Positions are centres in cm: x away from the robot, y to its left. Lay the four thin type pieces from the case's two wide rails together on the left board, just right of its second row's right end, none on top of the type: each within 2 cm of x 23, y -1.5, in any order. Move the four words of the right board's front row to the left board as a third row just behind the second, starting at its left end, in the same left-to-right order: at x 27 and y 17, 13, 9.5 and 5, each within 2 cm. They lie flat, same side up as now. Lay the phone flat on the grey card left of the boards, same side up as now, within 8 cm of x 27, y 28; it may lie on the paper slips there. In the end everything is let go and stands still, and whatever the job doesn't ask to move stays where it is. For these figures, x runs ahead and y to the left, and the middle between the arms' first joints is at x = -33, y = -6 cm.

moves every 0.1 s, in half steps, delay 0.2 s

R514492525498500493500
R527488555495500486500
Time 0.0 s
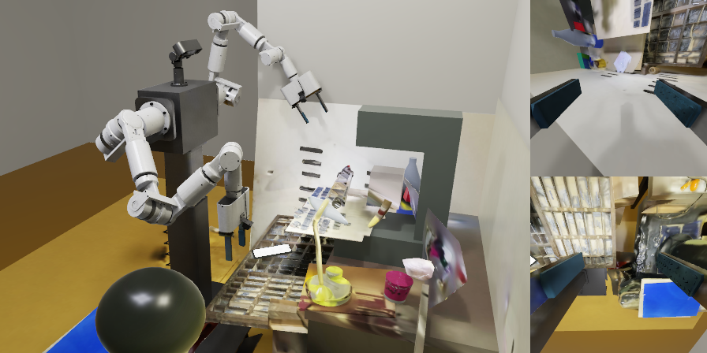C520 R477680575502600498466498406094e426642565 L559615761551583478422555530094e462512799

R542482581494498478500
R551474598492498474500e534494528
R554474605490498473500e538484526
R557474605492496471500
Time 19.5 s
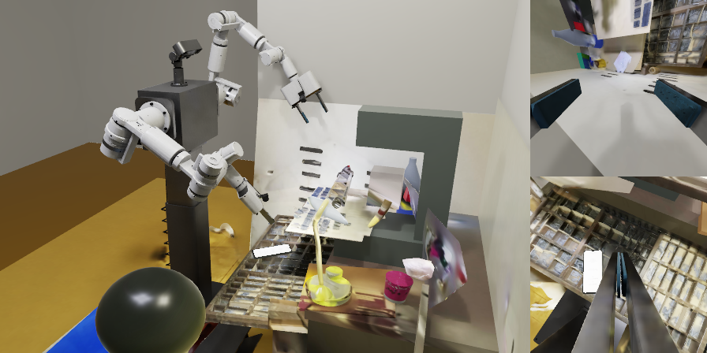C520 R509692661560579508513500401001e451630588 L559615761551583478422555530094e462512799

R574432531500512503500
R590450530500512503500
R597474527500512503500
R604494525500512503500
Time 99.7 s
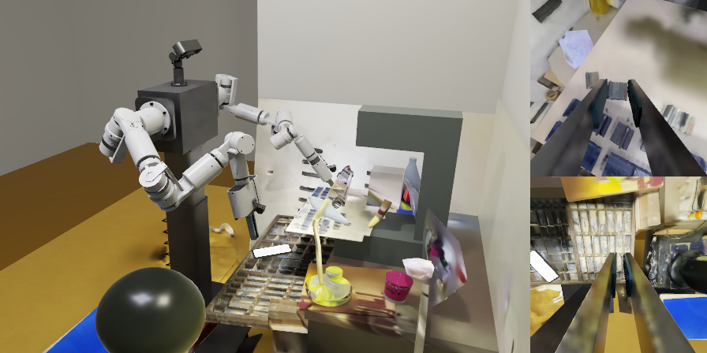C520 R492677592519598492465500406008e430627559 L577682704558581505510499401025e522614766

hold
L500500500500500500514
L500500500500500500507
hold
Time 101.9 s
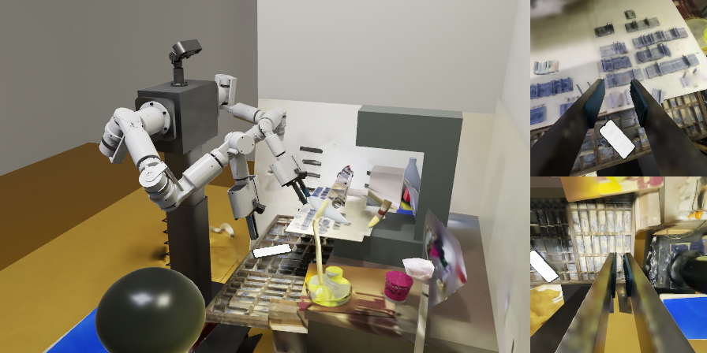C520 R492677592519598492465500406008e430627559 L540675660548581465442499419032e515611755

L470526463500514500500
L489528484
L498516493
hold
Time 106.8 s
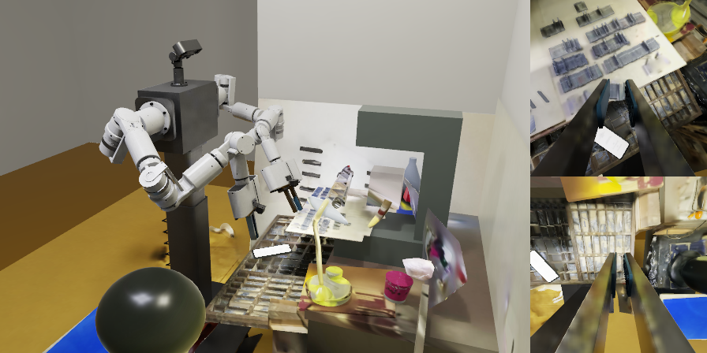C520 R492677592519598492465500406008e430627559 L533678651541581459430499428019e513607751

L577496587501458498490
L574496588501458498490
L574496588500458500490
L574496588500458500490
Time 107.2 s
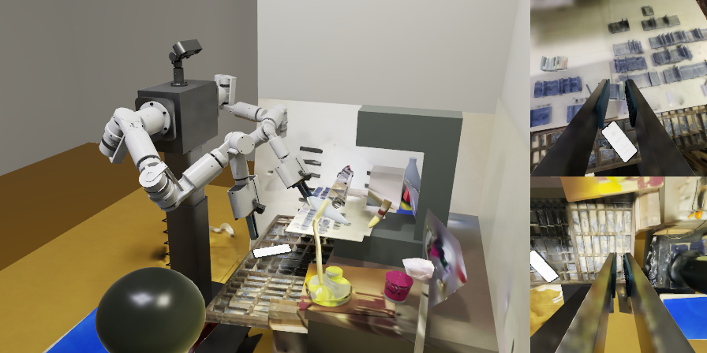C520 R492677592519598492465500406008e430627559 L549678668552581473455499411019e517607757

L574500588500460500490
L574502585500460500490
L557520560502474501490
L541536536502490501490
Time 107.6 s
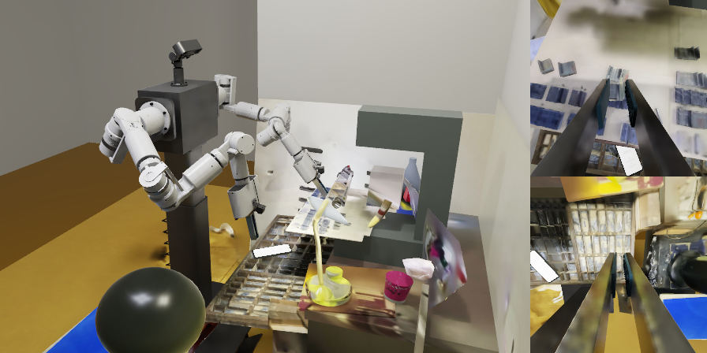C520 R492677592519598492465500406008e430627559 L565677687558581490484499401019e521608762

L524530521
L513520510
L505508504
L500502500
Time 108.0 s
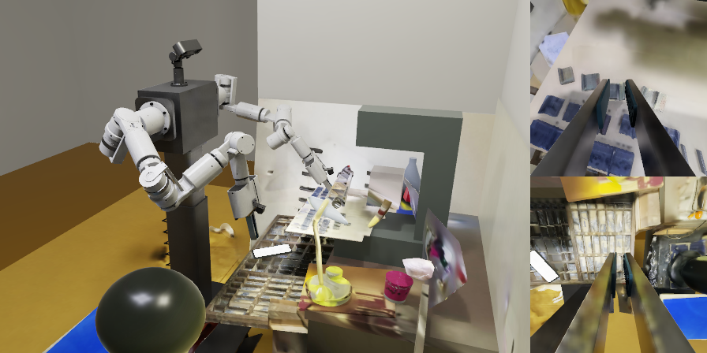C520 R492677592519598492465500406008e430627559 L573682694558581496494499400019e522610765

hold
hold
L500500500500500500514
L500500500500500500507
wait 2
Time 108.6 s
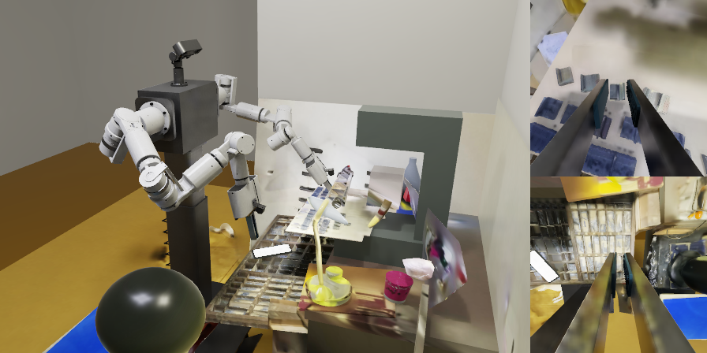C520 R492677592519598492465500406008e430627559 L574682695558581496494499400025e522610765

hold
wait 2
L496482499
L490466500
L490466500
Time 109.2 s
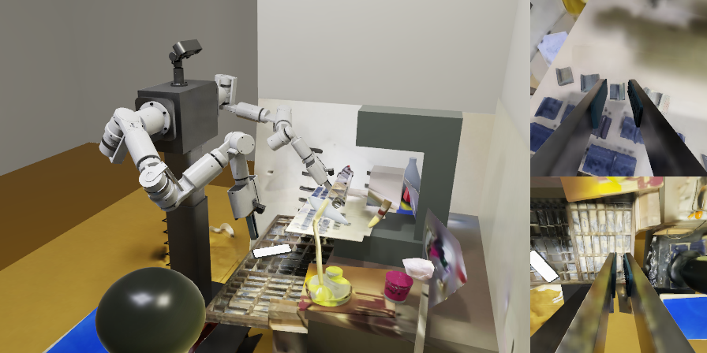C520 R492677592519598492465500406008e430627559 L574682695558581496494500400026e522610765

L491468498
L496484499
hold
hold
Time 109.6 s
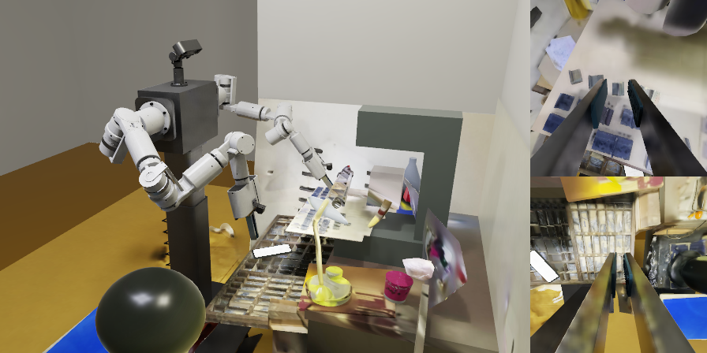C520 R492677592519598492465500406008e430627559 L572676695558581496494500400026e523607765

hold
L474500505499498502540
L448500509499496502540
L422502514500496503540
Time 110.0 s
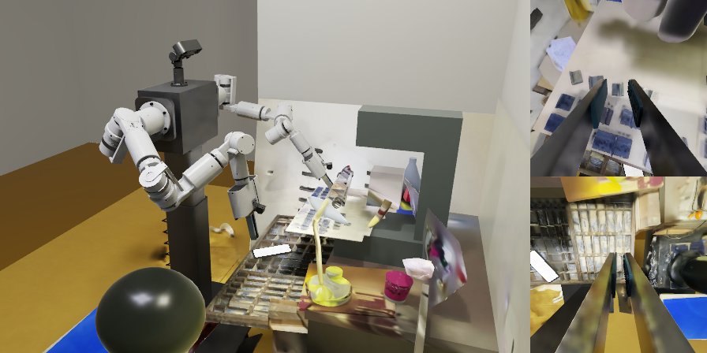C520 R492677592519598492465500406008e430627559 L571676695558581496494500400031e523607765

L398502519501496506540
L393508520501498506530
L394512518501498506517
L401534519501498506500
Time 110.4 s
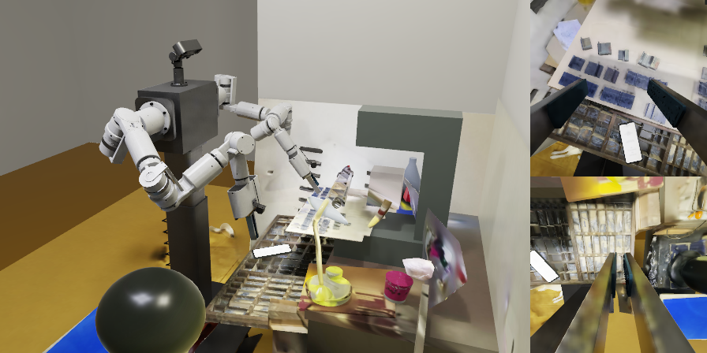C520 R492677592519598492465500406008e430627559 L553676698556583498498499400083e523609765

L408554519501498506500e480558493
L425576517500500507500e478570499
L439592515500502507500
L451600516
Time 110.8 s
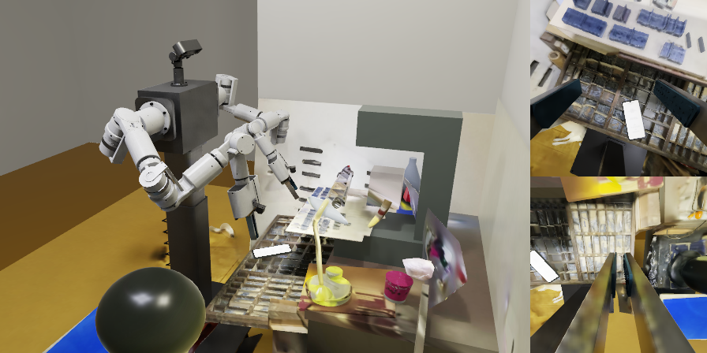C520 R492677592519598492465500406008e430627559 L532684702552585499499499400093e519617763

L456602512499502504500
L460596510501504506500
L464590511
L474566508500502503500e476548512
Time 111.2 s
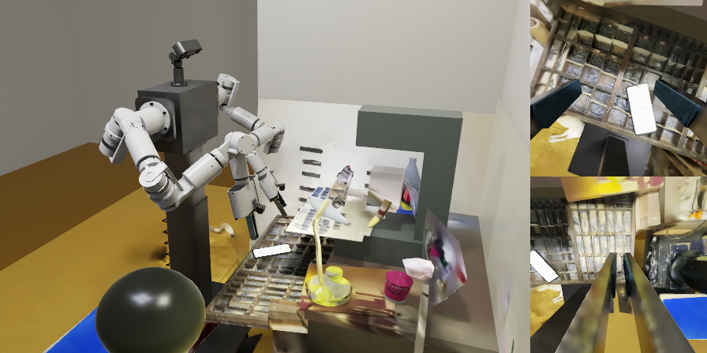C520 R492677592519598492465500406008e430627559 L521705705549587498498499400093e514630765

L481544506e483536512
L490522503
L497506500
hold
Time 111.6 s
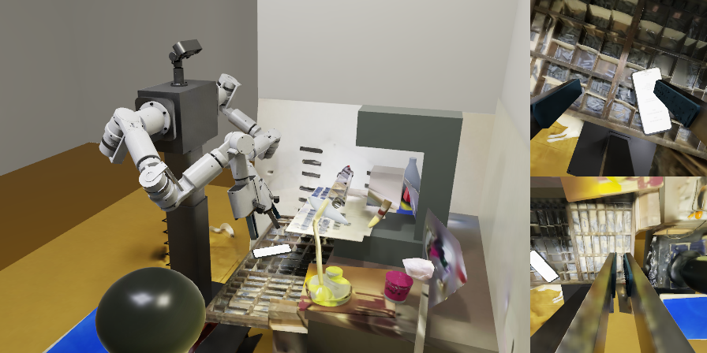C520 R492677592519598492465500406008e430627559 L516718706547588497496499400093e510639767

hold
hold
L487526510499510494460
L474552521498518486460
L471574526498520483460
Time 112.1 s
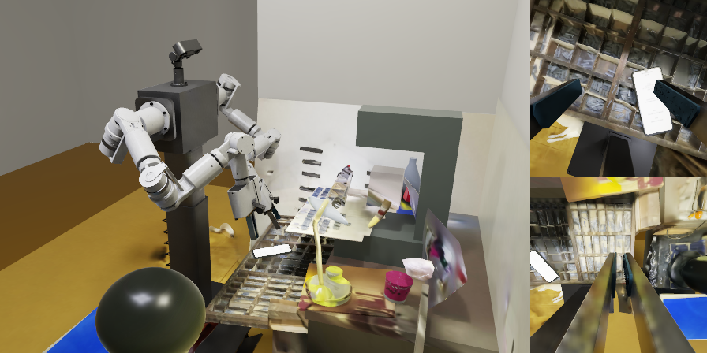C520 R492677592519598492465500406008e430627559 L516719706549587496495499400088e509640767

L470588523498520483460
L479568514500512490460
L491542506501504498471e477528510
L500518500500500500484e488516509
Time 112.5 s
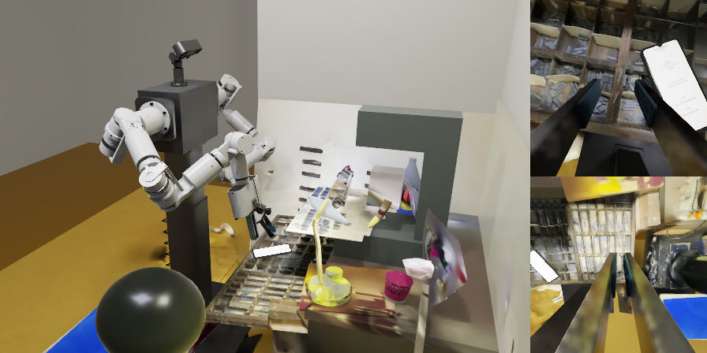C520 R492677592519598492465500406008e430627559 L509735711557582488481499402036e505649771

L499506502500500500494
hold
hold
hold
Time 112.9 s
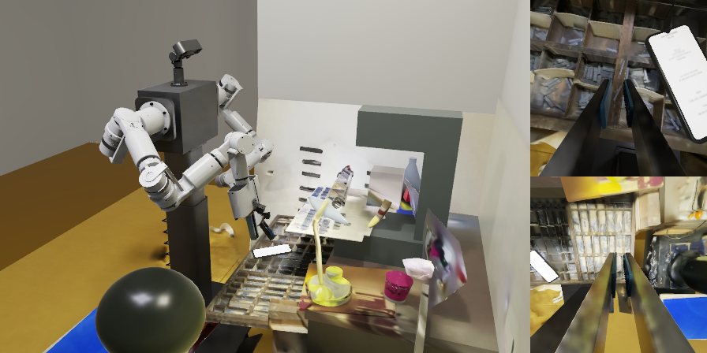C520 R492677592519598492465500406008e430627559 L509739711557581488481499402014e502652772

hold
L498502499
L497502500
hold
L500504500
L498506499
L497504500
L497504500
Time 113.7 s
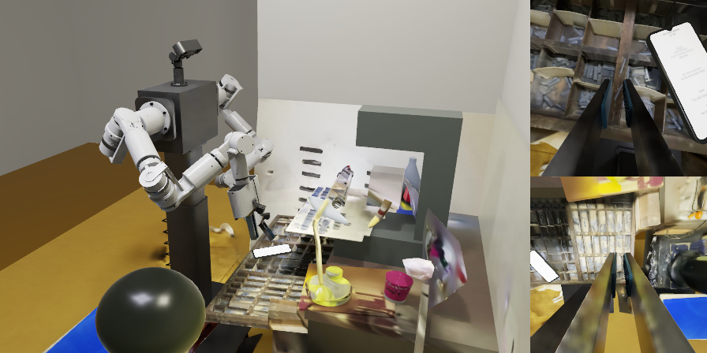C520 R492677592519598492465500406008e430627559 L509740711557581488480499402013e502652772

L500504500
L500506500
L500506500
hold
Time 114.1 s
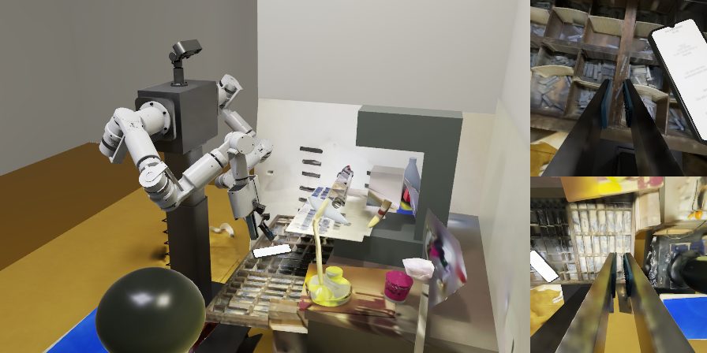C520 R492677592519598492465500406008e430627559 L509740712557581488481499402013e501653772

L500502500
L500504500
hold
L500500500
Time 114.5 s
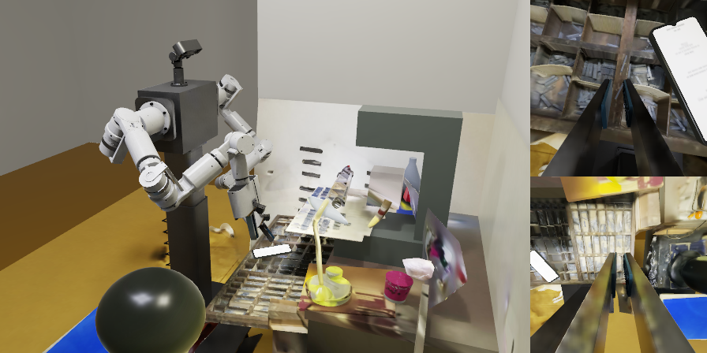C520 R492677592519598492465500406008e430627559 L509741712557581488481499402013e501653772

hold
L499500502
L499498502
hold
L502500501500500500486
L500500500500500500486
hold
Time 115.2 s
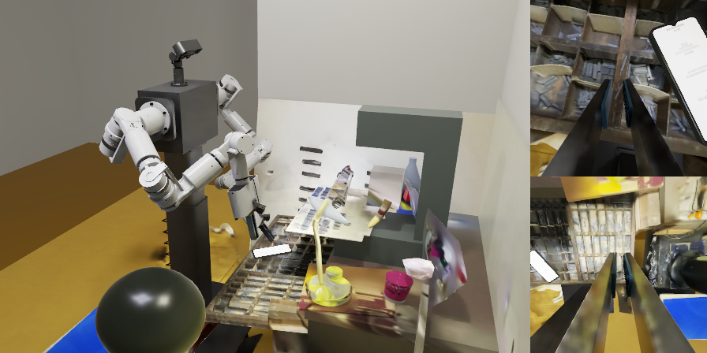C520 R492677592519598492465500406008e430627559 L509741712558581488481499402008e501653772

hold
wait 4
L500482500
L500464500
L499466502
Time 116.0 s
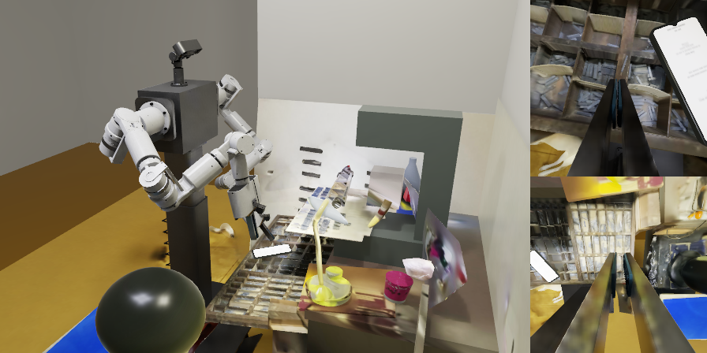C520 R492677592519598492465500406008e430627559 L508741712557581488480499402001e501653772

L502470501
L502484501
hold
hold
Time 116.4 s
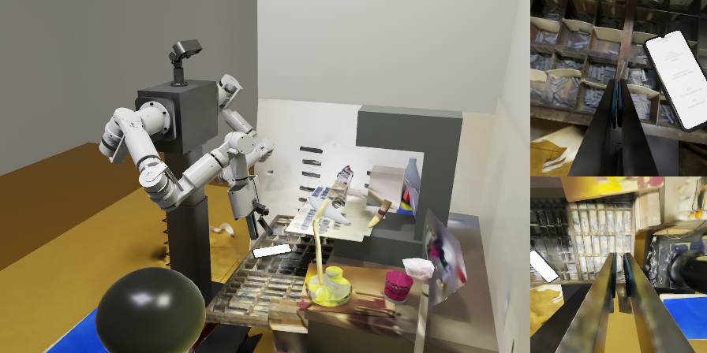C520 R492677592519598492465500406008e430627559 L508734712557581488480499402001e503651772

hold
L507478490
L513456482502502501500
L523430472502504504500
L531410466501504506500
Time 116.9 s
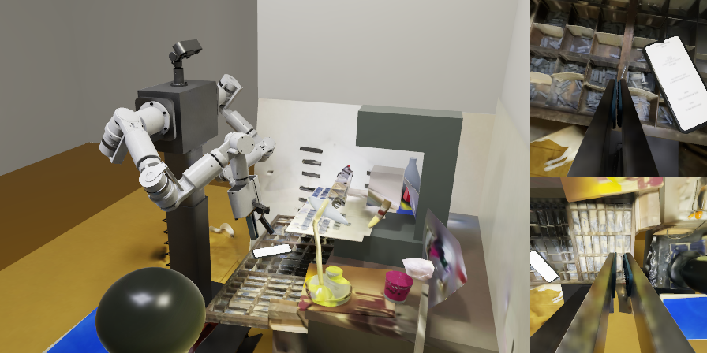C520 R492677592519598492465500406008e430627559 L509731711557582488480500402001e505649772

L532404464499504504500e527460490
L530402463500506503500e522462491
L530402463501504506500
L532402461501504506500
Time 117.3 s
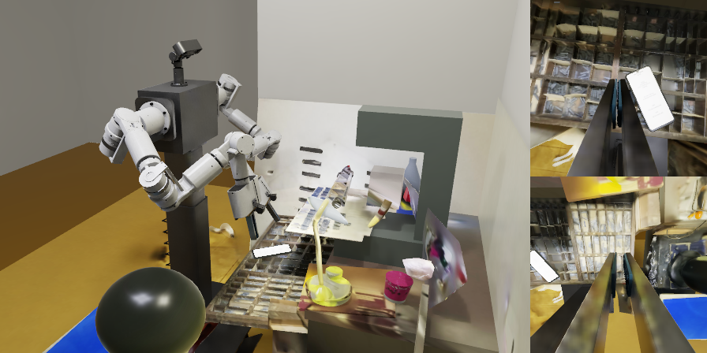C520 R492677592519598492465500406008e430627559 L515712704553583487476500403001e511639769

L532402461502504504500
L532402461502504504500
L542410457499504504500e512446481
L553420449501506506500e509448482
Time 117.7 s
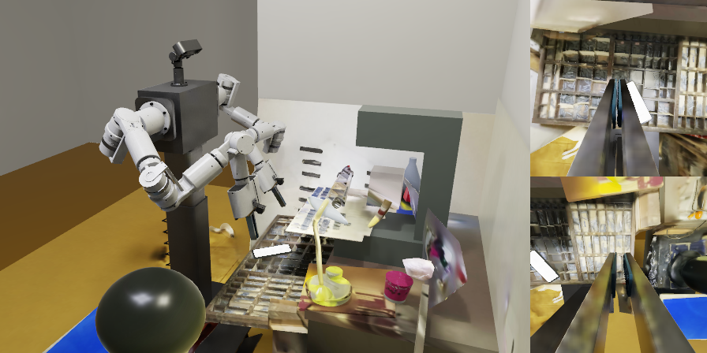C520 R492677592519598492465500406008e430627559 L521691696549586486472500404001e516627765

L567446443501504506500
L578468439499504504500
L584488438499504504500
L585502439501504506500
